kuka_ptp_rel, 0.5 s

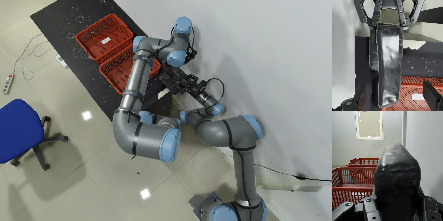R joints -27 -146 -93 59 123 -1, 346 394 886, -9 100 0, 100 9 -1, 47. L joints -51 -68 -115 -84 95 122, 338 439 1002, 0 10 -99, -99 -11 -1, 76. Camera -105 -21 1969, 22 26 -94, 77 -64 0

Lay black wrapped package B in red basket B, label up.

R: PTP_REL {A1 -0.02, A2 -0.06, A3 0.04, A4 0.01, A5 0.01, A6 -0.01}
R: GRIP(6.0)
L: PTP_REL {A1 0.16, A2 -0.21, A3 -1.73, A4 1.94, A5 0.06, A6 0.26}
L: GRIP(76.5)
